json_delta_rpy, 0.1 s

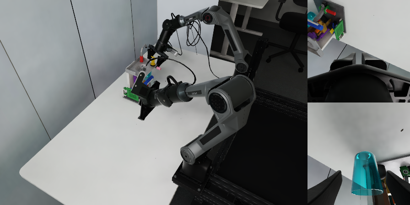R 477 -221 94, 19 47 -86, -92 40 1, 76. L 287 189 202, 67 -27 -69, -9 90 -43, 11. Camera -106 758 851, 37 -63 -69, -86 -51 0

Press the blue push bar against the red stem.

{"right": {"position": {"x": 0.9, "y": -6.1, "z": 4.3}, "grip": 0.75}, "left": {"position": {"x": 1.7, "y": -16.3, "z": -5.9}, "rotation": {"roll": -1.5, "pitch": 0.0, "yaw": -0.6}, "grip": 0.08}}
